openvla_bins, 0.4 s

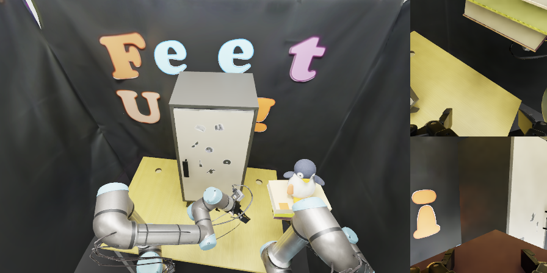R 456 374 1207, -57 -69 44, -81 40 -43, 88. L 212 416 1173, 60 50 63, 41 49 -77, 88. Camera 1500, -1 -73 -68

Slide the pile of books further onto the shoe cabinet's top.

95 70 86 128 128 128 255 94 76 78 122 100 118 255
